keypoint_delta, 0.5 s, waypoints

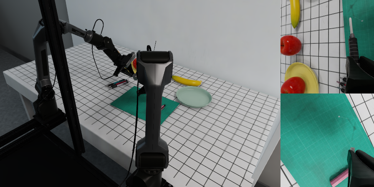R 59 587 852, 3 88 48, 89 -24 38, 6. L -43 563 1006, 58 81 9, -55 47 -69, 13. Camera 668, 1 56 83, 100 -1 0

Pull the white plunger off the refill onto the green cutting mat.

R492519506541507480532518442 L502499503507494516493504497
